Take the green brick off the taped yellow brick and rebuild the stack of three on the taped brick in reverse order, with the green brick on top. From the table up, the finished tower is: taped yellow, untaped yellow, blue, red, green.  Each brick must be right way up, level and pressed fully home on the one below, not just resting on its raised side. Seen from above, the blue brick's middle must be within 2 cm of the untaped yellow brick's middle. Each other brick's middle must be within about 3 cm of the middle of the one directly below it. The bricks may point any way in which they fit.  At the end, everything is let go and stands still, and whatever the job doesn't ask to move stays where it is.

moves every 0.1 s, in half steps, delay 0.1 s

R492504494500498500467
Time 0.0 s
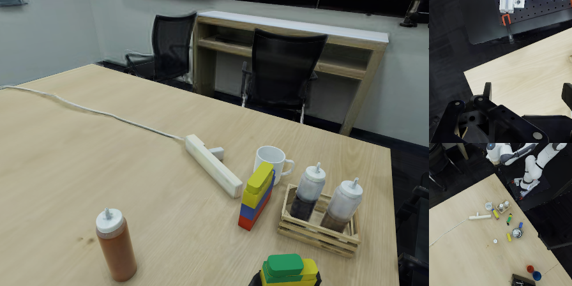C534 R618525383522597490422511438088e678441297

R483510484502494501467
R462524466501488503469
R447534451502484505480
R432544436502478505490
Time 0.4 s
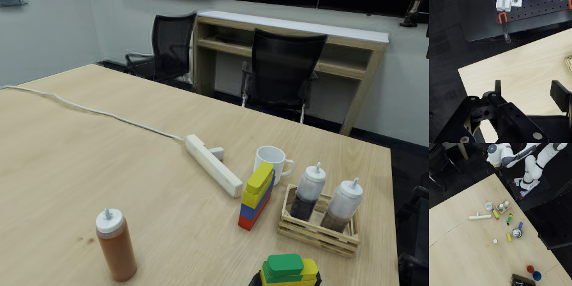C534 R613529378522597492426511433060e679441297

R424548430503476506500
R419552427502474508500
R420550430502476508500
R420550430501476507500
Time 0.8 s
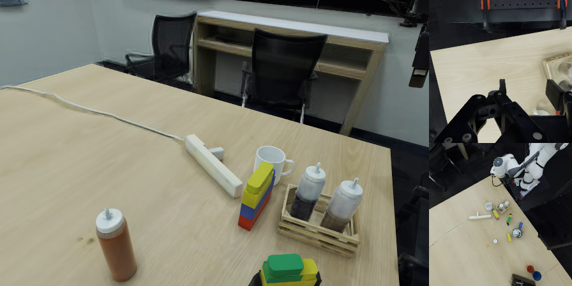C534 R595540361517598498442508419055e679441298

R418552429501476507500
R418552429501474507500
R420550430499474506500
R419550427499476506500
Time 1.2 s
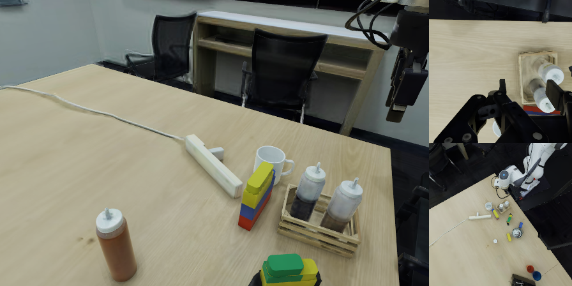C534 R578550346513599501458506409055e672439302

R418550429498476508500
R416550428498474508500
R416548428499474506500
R417552431497476505500
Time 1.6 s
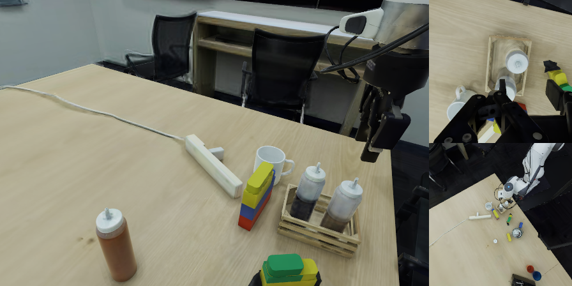C534 R563559332508600502474504404055e662438307

R419554431499476506500
R421562435499476506500
R424566434499476506500
R427568441497480505500
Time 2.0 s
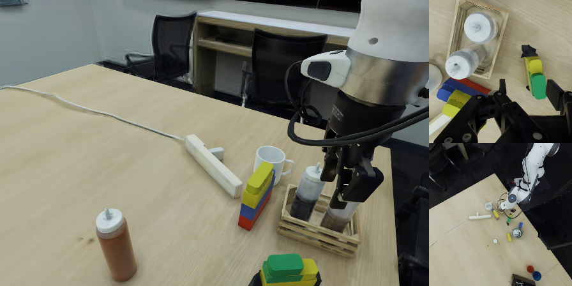C534 R545573315503600501495501400055e642441313

R432564445497480505500
R443550454498484504500
R455540462498486504500
R470524479499492502500
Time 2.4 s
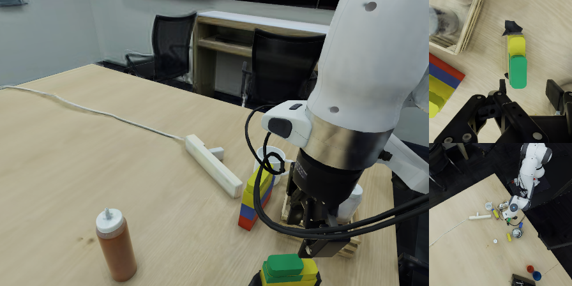C534 R533585305500600499507499400055e627446316

R481516485499496502500
R490506493
R497500496
hold
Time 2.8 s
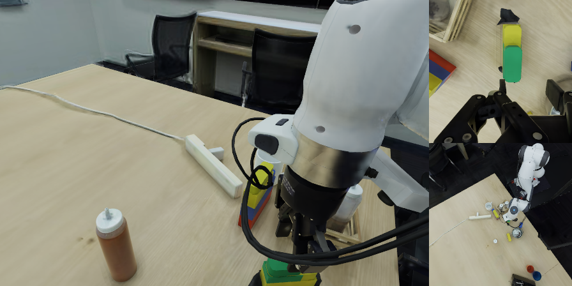C534 R530587303500600499509499400055e623448317

hold
R503512506502498501500
R508524511
R512552516500498500500
R512572516500496500500
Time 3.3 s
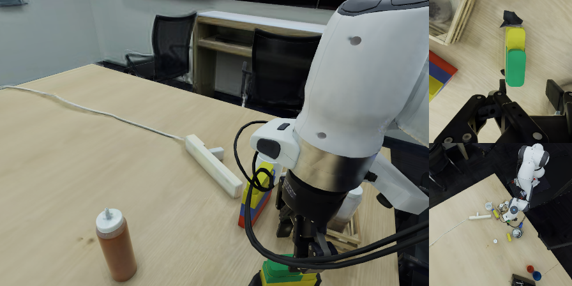C534 R532590305500600500510500401055e621449318

R506576510
R499566502
R496540498
R496526500
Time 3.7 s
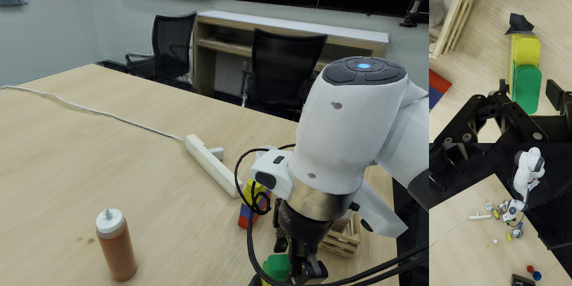C534 R534605306500600499512499401055e613454320

R497512501500500500460
R498506499500500500460
R496500498500500500460
R498500499500500500460
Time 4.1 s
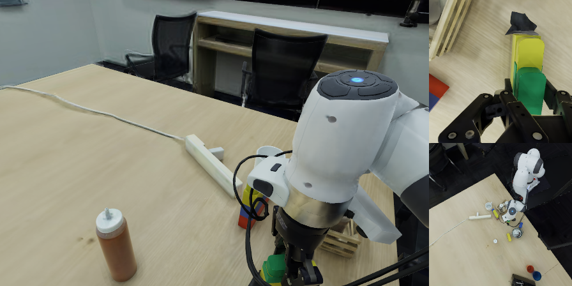C534 R533607306500600499512499401032e611456321

R498500499500500500469
R498500499500500500469
R498500499500500500470
R498488499
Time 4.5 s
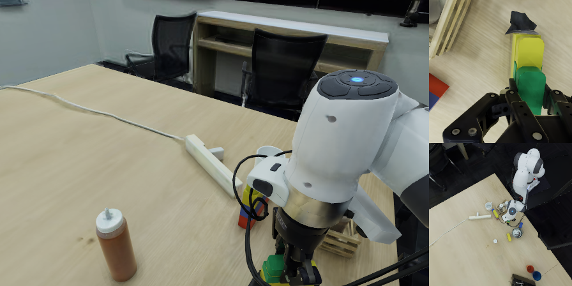C534 R533607306500600499512499401031e612455321

R498476499
R495452502
R491434504
R471448516499496502490
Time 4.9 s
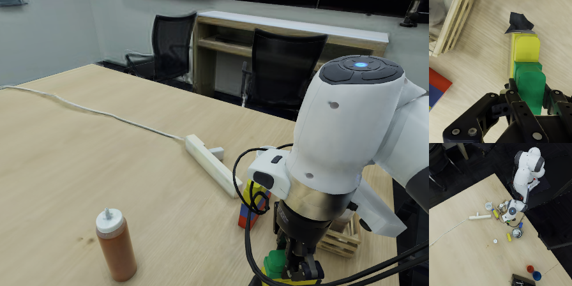C534 R532601306500600500511500401031e614454320

R461476527498492499490
R431512545498488499490
R414526558498484499490
R410532574501482498490
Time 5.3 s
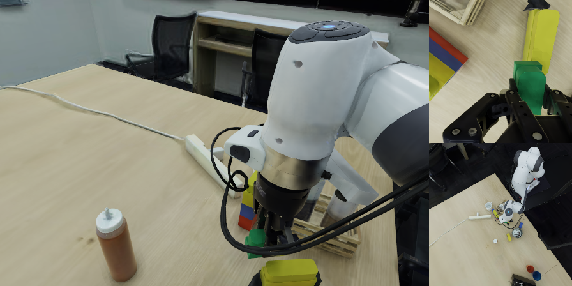C534 R519598315499600499520499402031e611457324

R415532582501482498490
R427530590500484500490
R435532592500484500490
R452540581500486500490
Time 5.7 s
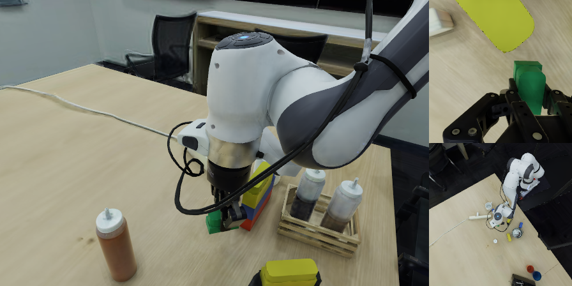C534 R504605334499600500532500405031e601469332

R464544563499488497490
R481542531498494499490
R490538515
R496526503
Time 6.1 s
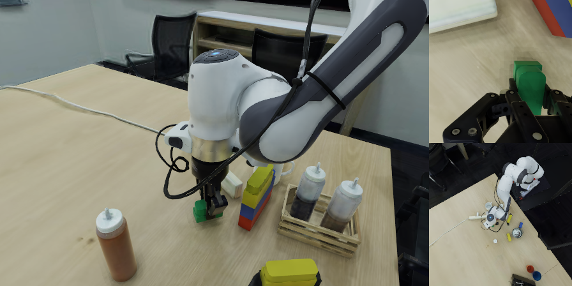C534 R499614343500600499536499407031e596478337

R497520501502498501490
R498510504
R499506502
R499500502500500500525
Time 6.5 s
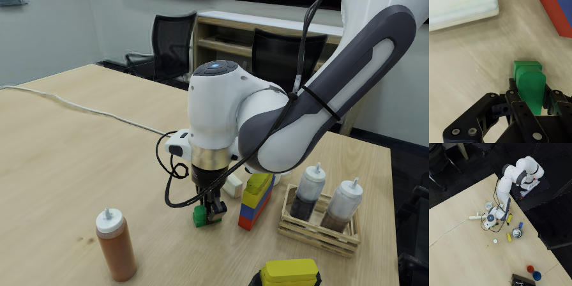C534 R499617343500600499537499407031e595481338

R499500502500500500525
R499500502500500500525
R500500500500500500516
R500500500500500500507
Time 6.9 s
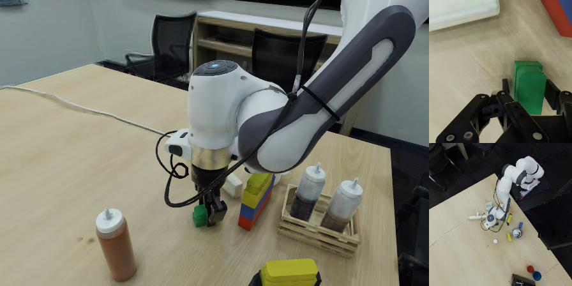C534 R499617343500600499537499407056e595481338

hold
hold
R500488500
R500476500
R505442496
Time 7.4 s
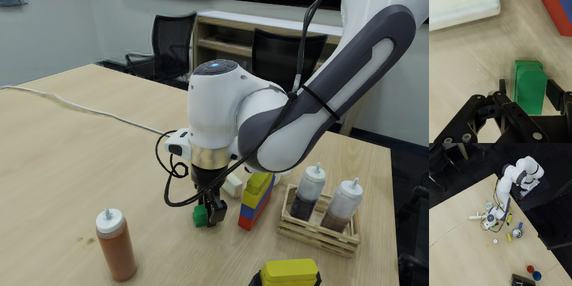C534 R498615343500600500537500407055e596478337

R510420490
R534408466498506499500
R553416444498510499500
R567424429500510500500
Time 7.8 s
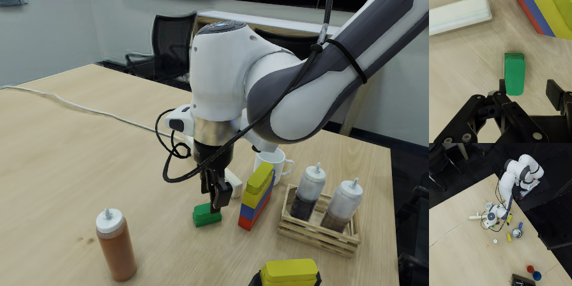C534 R502600339500600499534499406055e602469334

R568424428502512501500
R569428426499514502500
R570432424499514502500
R571446427500512500500
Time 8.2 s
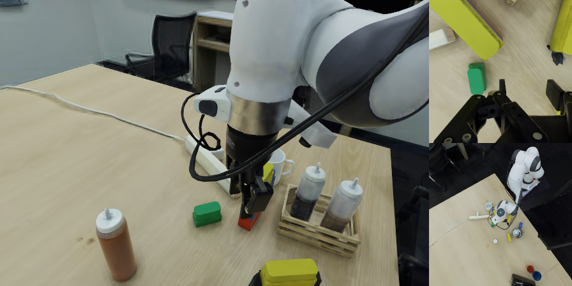C534 R517582321500600499524499403055e617453325

R571456427500512500500
R558472438500510500500
R546478452499510502500
R529488472499506502500
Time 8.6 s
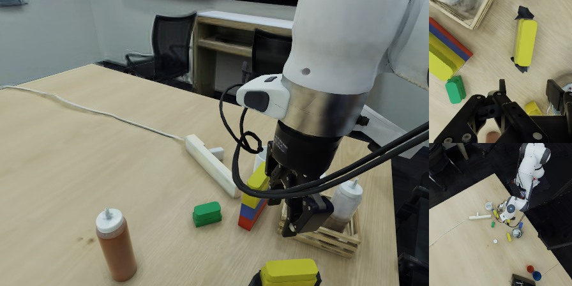C534 R529575308500600500516500401055e628445317

R518492483500504500500
R508496493
R504500497
hold
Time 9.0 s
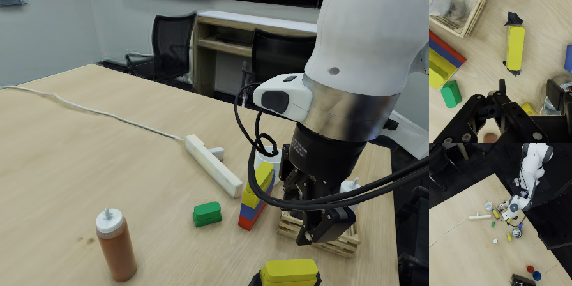C534 R531574306500600500515500401055e632444315

hold
R502488501
R502474501
R502448505500496500500
R502434508498492499500
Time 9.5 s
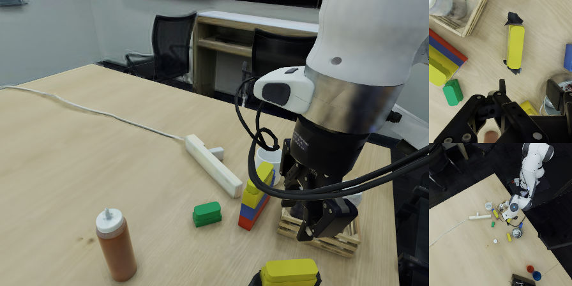C534 R531569306499600500516500401055e634443315

R500456530498482499500
R499488549498470499500
R493524576500458500500
R489532585499452502500
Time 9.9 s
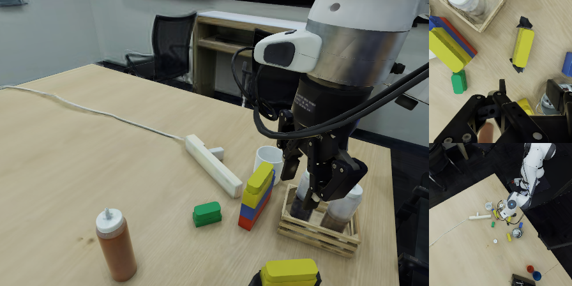C534 R530564316500600500537500407055e636442316

R487534588500448500500
R489532589500446500500
R488530586500450500500
R488530582499454502500
